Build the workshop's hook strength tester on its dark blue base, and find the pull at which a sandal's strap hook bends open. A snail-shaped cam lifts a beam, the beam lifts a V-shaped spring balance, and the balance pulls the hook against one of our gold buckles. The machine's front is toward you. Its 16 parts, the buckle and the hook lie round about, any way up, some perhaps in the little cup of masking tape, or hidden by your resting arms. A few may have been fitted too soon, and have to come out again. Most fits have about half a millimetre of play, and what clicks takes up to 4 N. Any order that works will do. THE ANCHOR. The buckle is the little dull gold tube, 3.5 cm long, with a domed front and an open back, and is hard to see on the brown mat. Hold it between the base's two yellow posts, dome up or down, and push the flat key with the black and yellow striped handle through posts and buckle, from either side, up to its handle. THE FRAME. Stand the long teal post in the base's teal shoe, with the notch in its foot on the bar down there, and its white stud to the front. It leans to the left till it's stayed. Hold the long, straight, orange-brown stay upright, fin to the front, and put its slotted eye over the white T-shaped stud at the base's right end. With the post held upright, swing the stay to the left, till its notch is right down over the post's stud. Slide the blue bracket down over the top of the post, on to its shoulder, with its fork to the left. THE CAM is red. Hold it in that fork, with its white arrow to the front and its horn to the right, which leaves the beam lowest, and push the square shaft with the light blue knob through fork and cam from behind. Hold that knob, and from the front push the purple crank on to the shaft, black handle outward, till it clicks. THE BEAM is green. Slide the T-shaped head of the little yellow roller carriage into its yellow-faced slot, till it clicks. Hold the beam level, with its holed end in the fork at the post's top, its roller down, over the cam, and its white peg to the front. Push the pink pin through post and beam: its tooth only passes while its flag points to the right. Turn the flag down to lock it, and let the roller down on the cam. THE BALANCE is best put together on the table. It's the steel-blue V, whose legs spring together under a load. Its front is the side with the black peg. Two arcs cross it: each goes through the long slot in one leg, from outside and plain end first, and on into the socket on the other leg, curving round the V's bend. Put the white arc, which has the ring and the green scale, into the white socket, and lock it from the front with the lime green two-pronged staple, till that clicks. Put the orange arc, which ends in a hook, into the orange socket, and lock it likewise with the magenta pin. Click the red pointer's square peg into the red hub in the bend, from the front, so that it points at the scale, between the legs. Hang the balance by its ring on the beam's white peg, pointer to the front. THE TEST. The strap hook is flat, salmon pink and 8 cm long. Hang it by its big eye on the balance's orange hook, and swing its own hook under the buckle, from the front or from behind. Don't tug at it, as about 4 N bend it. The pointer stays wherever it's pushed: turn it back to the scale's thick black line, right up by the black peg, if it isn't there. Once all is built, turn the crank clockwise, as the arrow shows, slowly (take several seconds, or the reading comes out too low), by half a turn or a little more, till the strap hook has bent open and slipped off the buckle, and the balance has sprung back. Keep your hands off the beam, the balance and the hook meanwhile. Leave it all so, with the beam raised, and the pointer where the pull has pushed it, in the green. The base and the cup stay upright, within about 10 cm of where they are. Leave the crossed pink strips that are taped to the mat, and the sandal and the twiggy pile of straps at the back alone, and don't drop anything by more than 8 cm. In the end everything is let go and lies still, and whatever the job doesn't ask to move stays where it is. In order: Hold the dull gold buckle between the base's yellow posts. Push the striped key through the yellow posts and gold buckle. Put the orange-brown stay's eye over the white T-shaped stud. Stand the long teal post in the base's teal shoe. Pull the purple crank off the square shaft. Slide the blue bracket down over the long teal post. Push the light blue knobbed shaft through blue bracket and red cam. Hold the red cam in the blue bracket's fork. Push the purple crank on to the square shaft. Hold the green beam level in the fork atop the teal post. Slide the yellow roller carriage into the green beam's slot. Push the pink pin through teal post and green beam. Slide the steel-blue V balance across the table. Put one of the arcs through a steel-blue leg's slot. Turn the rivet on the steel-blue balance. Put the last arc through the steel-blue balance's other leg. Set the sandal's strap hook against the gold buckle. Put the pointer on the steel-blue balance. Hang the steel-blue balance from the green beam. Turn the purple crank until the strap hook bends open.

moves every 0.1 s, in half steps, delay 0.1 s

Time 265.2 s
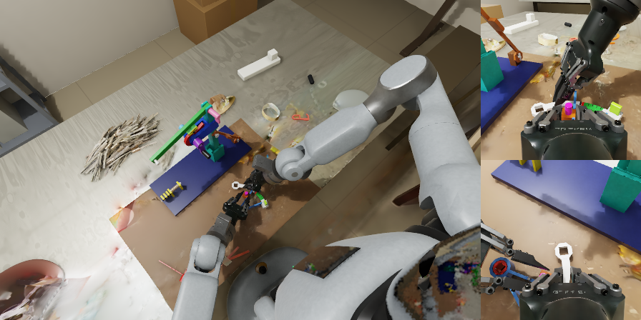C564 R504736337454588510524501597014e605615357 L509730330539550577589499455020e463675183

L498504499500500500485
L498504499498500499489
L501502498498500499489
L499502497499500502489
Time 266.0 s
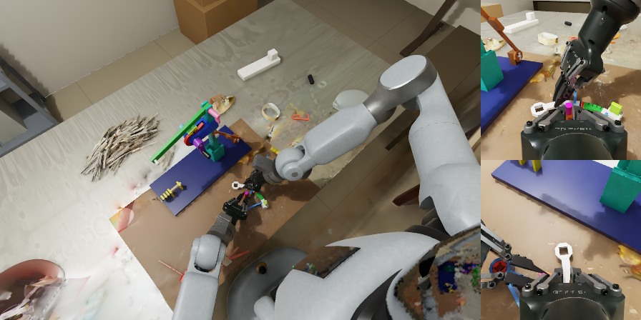C564 R504736337454588510524501597014e605615357 L509730330539551577589499455012e463675183

L500484500
L501482503
L501480503
L501480503
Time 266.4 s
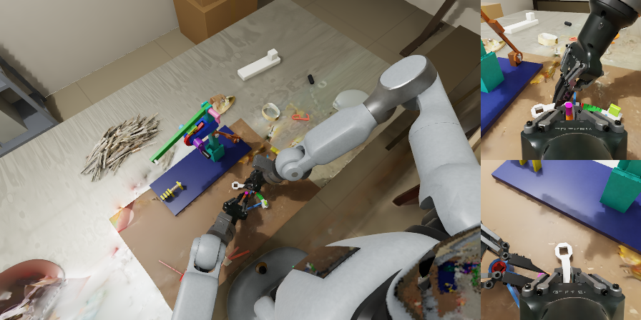C564 R504736337454588510524501597014e605615357 L509728330539551577589499455012e462674183

L499486502
L500492500
L500494500
L499494502
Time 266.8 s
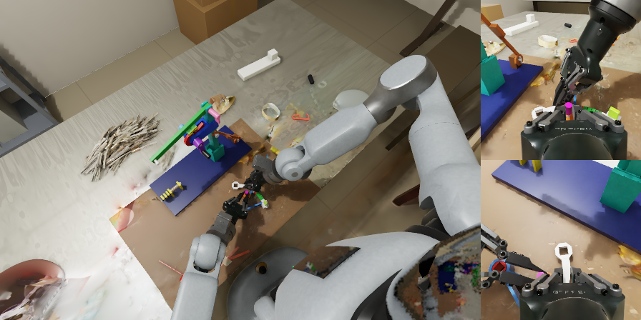C564 R504736337454588510524501597014e605615357 L509727330539551577589499455012e462674183

hold
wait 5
R500500500500502500514
R500500500500502500507
R498500499500500500505
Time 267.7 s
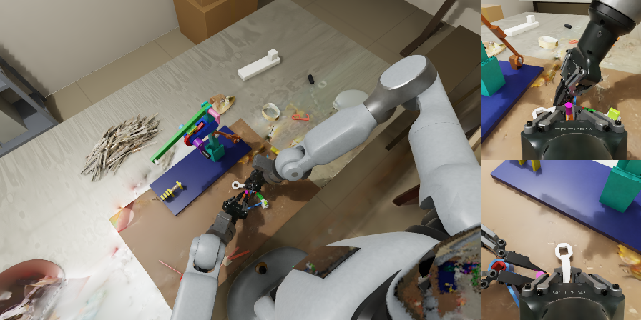C564 R504736338454588511524501597018e605615357 L509726330539551577589499455012e462674183

hold
hold
hold
R513476499
R525452495
